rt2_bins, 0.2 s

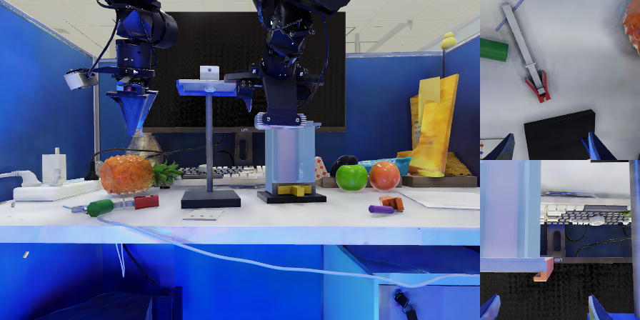R 502 -67 191, 87 11 -49, -12 99 1, 62. L 473 177 153, 27 12 -96, 95 12 28, 50. Camera -38 -13 99, 100 0 -2, 0 -100 -1

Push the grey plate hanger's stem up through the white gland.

0 112 143 118 128 137 126 68 132 126 115 116 136 138 111
